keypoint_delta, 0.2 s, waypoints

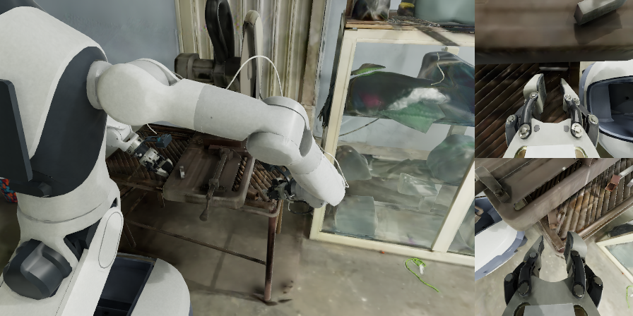R 103 674 827, -53 54 66, 78 0 63, 39. L -277 723 1002, 74 66 -15, -20 0 -98, 27. Camera 749, 0 55 84, 100 1 0

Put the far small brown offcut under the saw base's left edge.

R500501501496499496503499502 L455461510501498504499498496
